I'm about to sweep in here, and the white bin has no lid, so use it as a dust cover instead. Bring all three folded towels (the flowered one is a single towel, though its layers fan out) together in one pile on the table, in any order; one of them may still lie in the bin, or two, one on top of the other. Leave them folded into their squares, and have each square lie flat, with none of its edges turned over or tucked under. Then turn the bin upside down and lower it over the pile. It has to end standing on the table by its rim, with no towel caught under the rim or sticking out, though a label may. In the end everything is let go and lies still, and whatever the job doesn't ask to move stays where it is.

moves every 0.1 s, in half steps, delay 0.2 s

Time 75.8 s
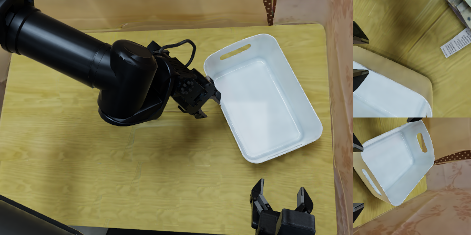C574 R529671254518558580597501477072e521608131 L495685301523597495579484559039e409592308

L524498511512528511500
L511500509506514507500
L506498505e516484497
L502498506e508488500
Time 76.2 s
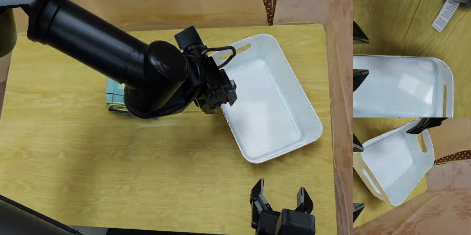C574 R529671254518558580597501477072e521608131 L500685301513599498592489537039e421586308

L504496505
L503498503
hold
hold
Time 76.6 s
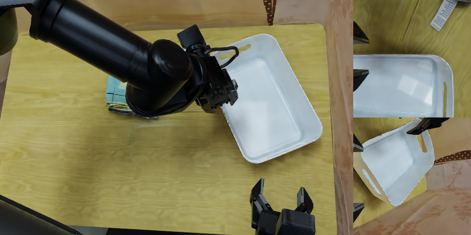C574 R529671254518558580597501477072e521608131 L501685302512599499593489536039e423585307

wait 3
L500508500
L500516500
L499534498
L499548496
L498556494
L498556494
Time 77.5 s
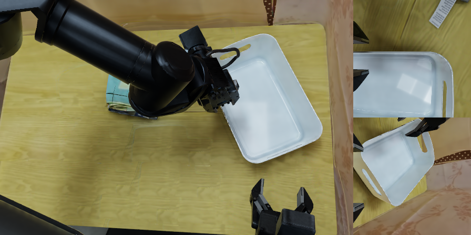C574 R529671254518558580597501477072e521608131 L501688303513599500592488536039e424587306

L498542494e516516489
L496528495e512508492
L498512501
L498506501
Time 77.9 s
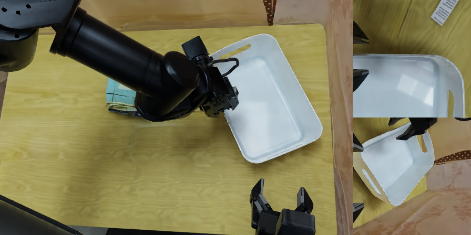C574 R529671254518558580597501477072e521608131 L502697302513599499592489537039e427592304

L499504496
L499504496
L499502496
hold
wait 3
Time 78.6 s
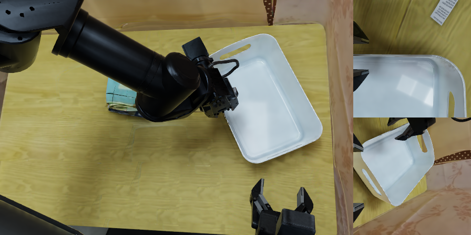C574 R529671254518558580597501477072e521608131 L501698302512599499592489536039e427592304

L500500500500500500461
L500500500500500500461
L500500500500498500474
L500500500500498500494
hold
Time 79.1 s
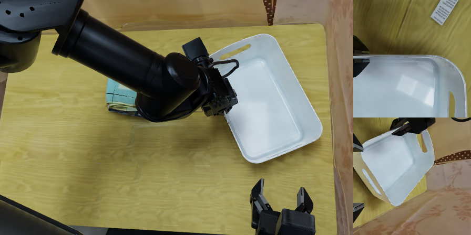C574 R529671254518558580597501477072e521608131 L501699302512599499592489536005e427592304

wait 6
L501482502
L501464502
L502432501497494497497
L500412500493488496497
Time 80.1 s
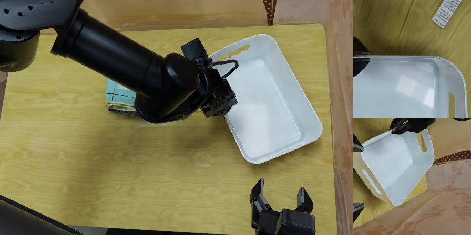C574 R529671254518558580597501477072e521608131 L501696301512599498592490537003e425590305

L496414495479472494497
L493424490466456491497
L491430490461448489497
L492430488461448489497
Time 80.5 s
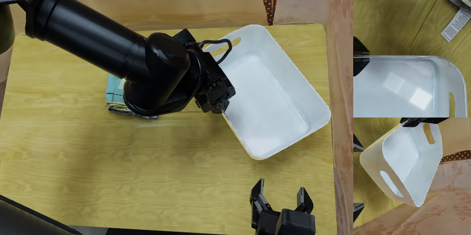C574 R529671254518558580597501477072e521608131 L499680299516598486582495557003e417585309

L495428489459448489497
L498426492459448487497
L498426501461448489497
L499428502459448489497
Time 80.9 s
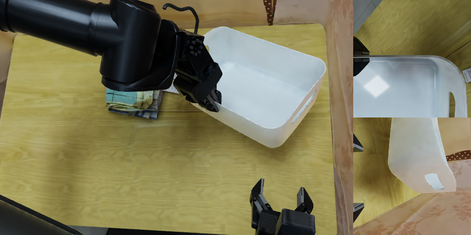C574 R529671254518558580597501477072e521608131 L497668296530590468558510581003e405587310

L498434507459448489497
L495444510457448490497
L492456515455450490497
L487466519455450490497
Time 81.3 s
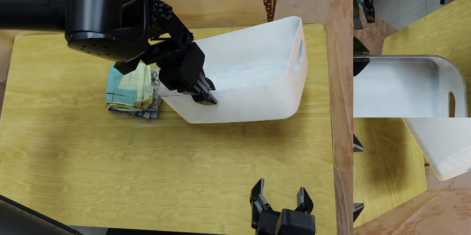C574 R529671254518558580597501477072e521608131 L496655296550576458525534591003e393592309

L482482524453452491497
L480492525453452491497
L475508528452452492497
L469518528449454490497e443546457
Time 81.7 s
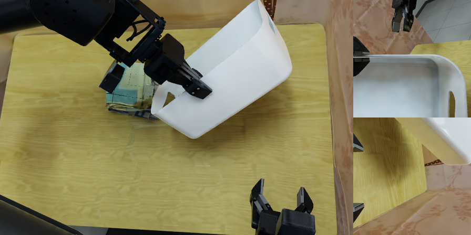C574 R529671254518558580597501477072e521608131 L493648299569557456497563578003e380599304

L464534532450454492497e446546452
L462540532448454493497
L455546532448456493497
L452550533449456490497
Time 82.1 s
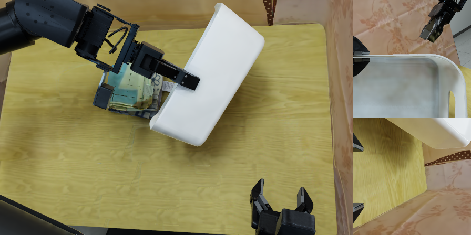C574 R529671254518558580597501477072e521608131 L487652305586537465481587546003e369607296

L460556527460464493497
L468564518470474497497
L484548509484488496497
L496540501
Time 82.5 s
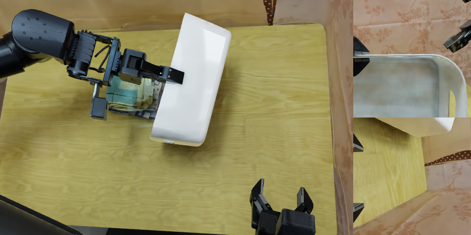C574 R529671254518558580597501477072e521608131 L479662311595523481478597510003e362612288

L504516499
L503504497
L501498498
L502496499
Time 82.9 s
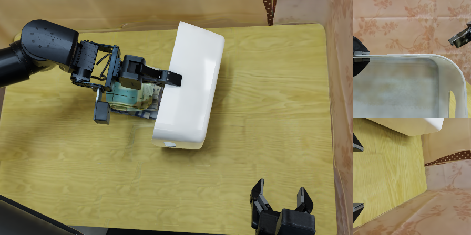C574 R529671254518558580597501477072e521608131 L477669312596522483478598505003e363614287

L504496499
L504496499
L502496499
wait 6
L498508501
L498516499503500497497
L498520499
L499518496
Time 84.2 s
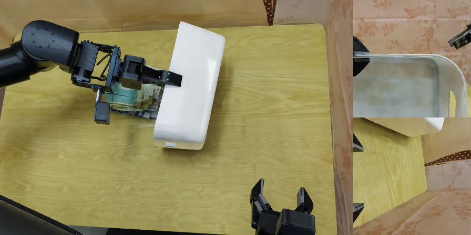C574 R529671254518558580597501477072e521608131 L477669312596520484480598506003e364615287

L499512498
L499506498
L499504498
L499504498
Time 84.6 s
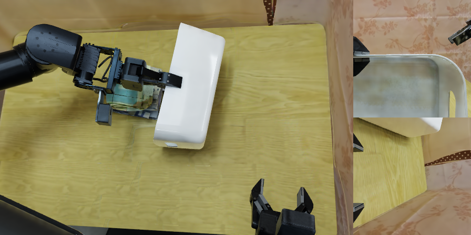C574 R529671254518558580597501477072e521608131 L477671312597520484481598506003e364616287

L499504498
L499504498
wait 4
L500500500500500500540
L500500500500500500540
L500502500500500500540
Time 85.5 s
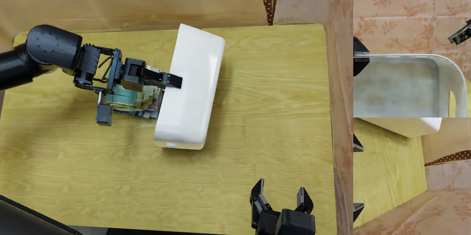C574 R529671254518558580597501477072e521608131 L477671312597520484481598506008e365616287

L498502501500500500540
L498502501501500502535
L498502501501500502522
L498500501500500500508
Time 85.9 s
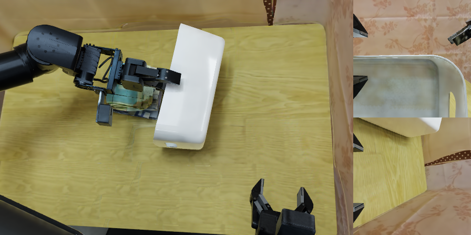C574 R529671254518558580597501477072e521608131 L477671312597520484481598506064e365616287

hold
hold
hold
hold
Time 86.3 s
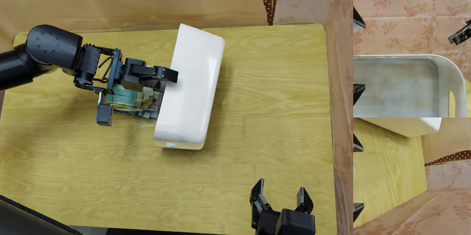C574 R529671254518558580597501477072e521608131 L477671312597520483480598506079e364615287

L484498503
L470494505
L443490511
L425488514
L414488520
L415486517
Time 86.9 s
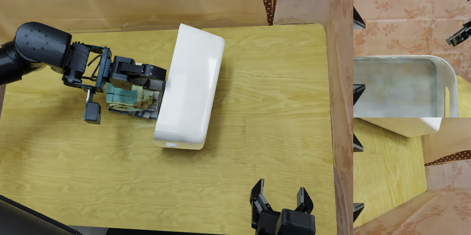C574 R529671254518558580597501477072e521608131 L469670313597520483481598506079e360612286

L425490506494494495500
L436496494488488493500
L464510457471474481500
L489516430460462470500
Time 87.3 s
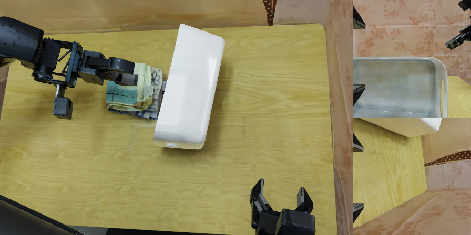C574 R529671254518558580597501477072e521608131 L453667316597517486483598503079e352606283

L498530402451462469500
L498530402451460469500
L498528404451458469500e490548424
L500526404450460467500e497554420
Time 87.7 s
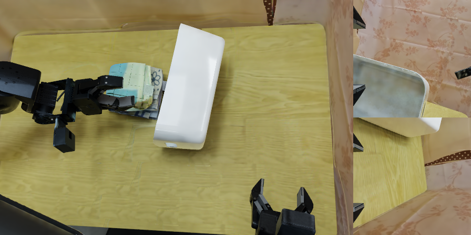C574 R529671254518558580597501477072e521608131 L450668303598492516512595471079e346611271

L501524412450458467500
L506526415450456467500
L518530420451456469500
L528534427452456471500
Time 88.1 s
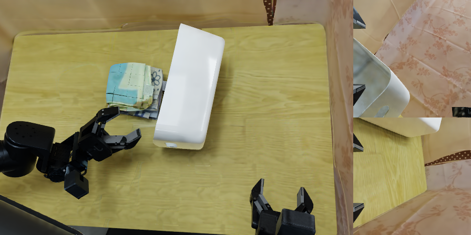C574 R529671254518558580597501477072e521608131 L450672289586481547542577452079e346620258

L541536442452454473500
L551540449451452475500
L568542461452452479500
L579546470452450481500
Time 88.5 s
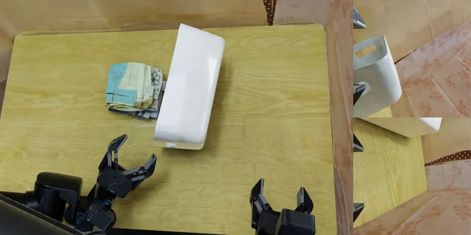C574 R529671254518558580597501477072e521608131 L457680276557489582577543452079e360634238

L584546481454448480500e633542399
L587548482454450480500e644526409
L563540487462460486500
L546524492474474491500
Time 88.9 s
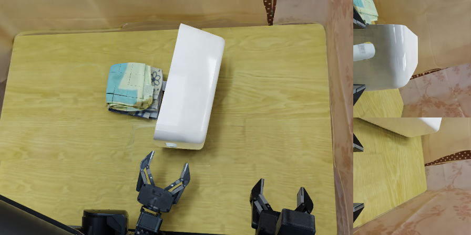C574 R529671254518558580597501477072e521608131 L473690272524515596595518474079e381642222

L520512496489488497500
L508502500
hold
hold
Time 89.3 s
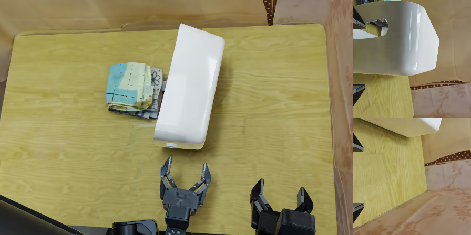C574 R529671254518558580597501477072e521608131 L479693271514525596598512483079e394644216

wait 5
L502502512
L503506524
L504508541
L506510548
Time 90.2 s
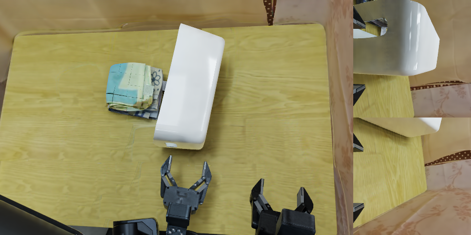C574 R529671254518558580597501477072e521608131 L479694272514525596598512483079e395644216

L507510550
L506512548e511510543
L505508536e506508540
L506502525
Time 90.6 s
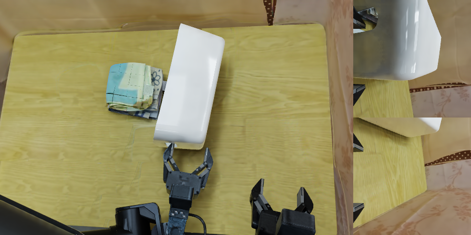C574 R529671254518558580597501477072e521608131 L480697282513526596598512484079e396645221

L504502507
hold
hold
hold
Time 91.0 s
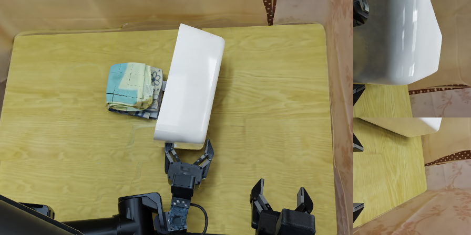C574 R529671254518558580597501477072e521608131 L481697286513525596598512483079e397646225

L502500499499500498495
L502500499499500498495
L502500499500500500495
L500500500500500500495
L500500500500500500495
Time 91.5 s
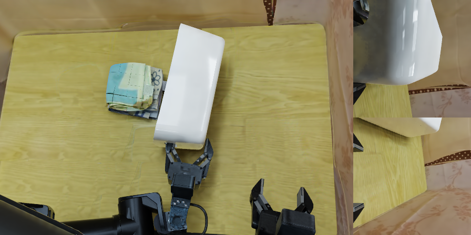C574 R529671254518558580597501477072e521608131 L481697286513525596598512483075e397646225

L500500500500500500495
L500500500500500500495
L500500500500500500495
L500500500500500500495
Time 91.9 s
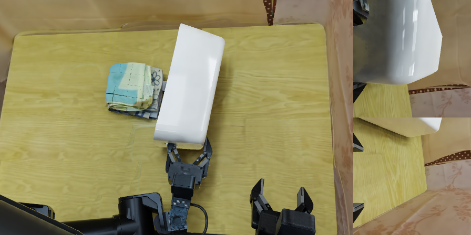C574 R529671254518558580597501477072e521608131 L481697286513525596598512483069e397646225

L500500500500500500495
L500500500500500500508
hold
hold
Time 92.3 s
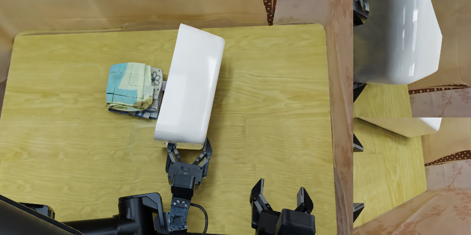C574 R529671254518558580597501477072e521608131 L481697286513525596598512483068e397646225

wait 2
L494496500498500492500
L486490502496500487500
L471482507494500473500
L461476510492498459500
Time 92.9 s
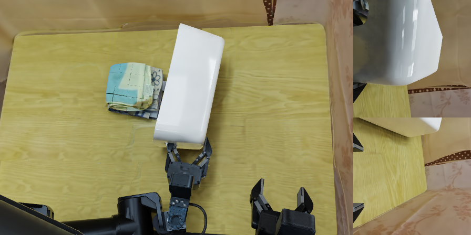C574 R529671254518558580597501477072e521608131 L480696286515526595598507483068e394646226

L449476511490498453500e441494512
L445480510487498452500e437490513
L440484510489500451500
L436486509488500447500
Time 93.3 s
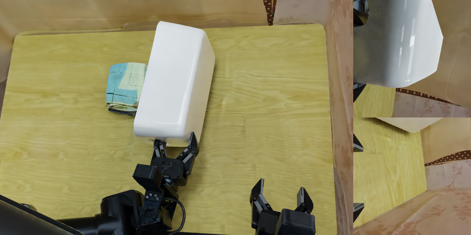C574 R529671254518558580597501477072e521608131 L473691288522526594596476484068e386645226

L433496508486500448500
L431502508486500448500
L433510508486500448500
L433516508486500448500
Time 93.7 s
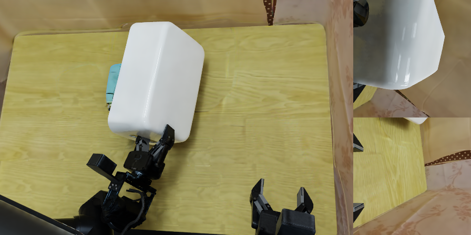C574 R529671254518558580597501477072e521608131 L459687292534521591574434488068e374642228

L441514505489500449500
L445518506489500449500e456478492
L450522507487500452500e459476481
L447526510488498453500
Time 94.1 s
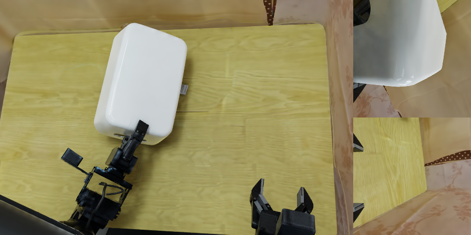C574 R529671254518558580597501477072e521608131 L447691294542515590543410495067e366638229

L451522511490498461500
L457518511492498467500
L469512507495498476500
L477508507495498485500
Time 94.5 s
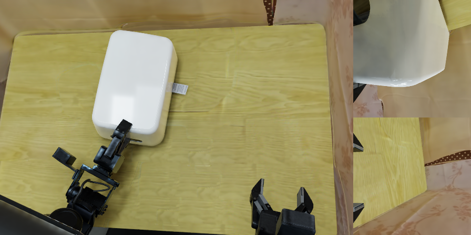C574 R529671254518558580597501477072e521608131 L439696295546508589511401503068e360635227

L487504504498500492500
L490502503
L494502502
L496502501
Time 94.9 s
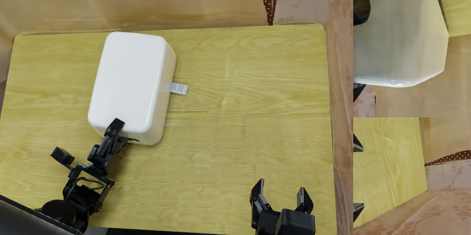C574 R529671254518558580597501477072e521608131 L437696296546506589504400504068e358634227

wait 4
L498502499500500500514
L499502498500500500513
L502498499500500500509
hold
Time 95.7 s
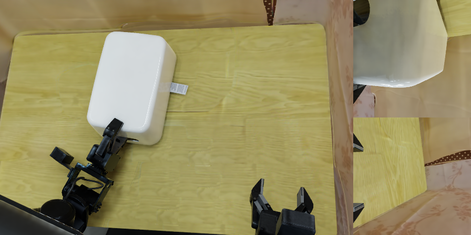C574 R529671254518558580597501477072e521608131 L436697296546506589505400504075e358633227

hold
hold
hold
L497500490
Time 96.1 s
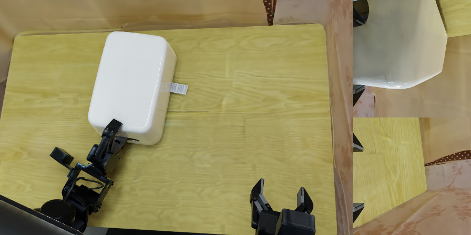C574 R529671254518558580597501477072e521608131 L436697296546506589505400504080e358633227

L493498483
L483500465
L475498451
L471498444
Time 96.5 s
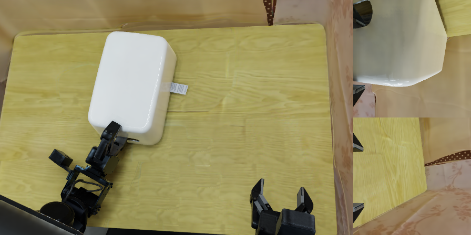C574 R529671254518558580597501477072e521608131 L435696293546505589504400504080e357633226

L471496444
L475472451
L479448458
L487452471e472466475
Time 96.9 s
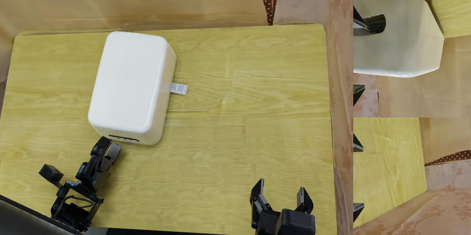C574 R529671254518558580597501477072e521608131 L430694283546505589504400503080e353629222

L491466478e480474477
L491484490
L495496497
hold
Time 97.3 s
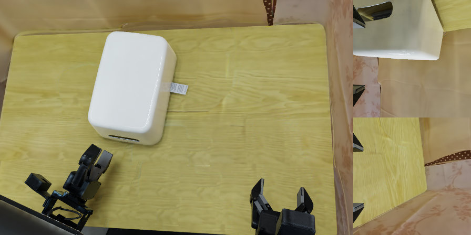C574 R529671254518558580597501477072e521608131 L428686278546505589504400504080e348623218

hold
hold
hold
hold
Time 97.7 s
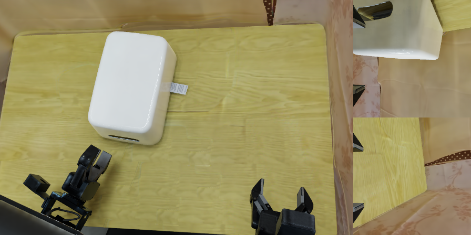C574 R529671254518558580597501477072e521608131 L427685278546506589504400504080e348623217

hold
hold
hold
hold
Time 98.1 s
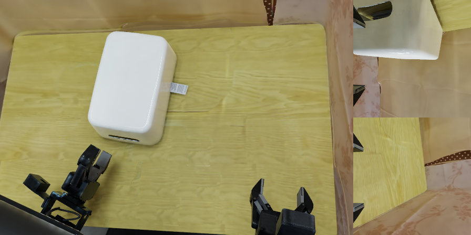C574 R529671254518558580597501477072e521608131 L427685278546506589505400504080e348623218

hold
hold
hold
hold
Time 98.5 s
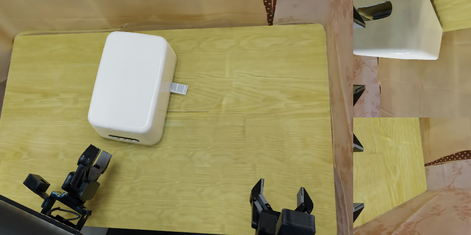C574 R529671254518558580597501477072e521608131 L427685278546506589505400504080e348623218

done
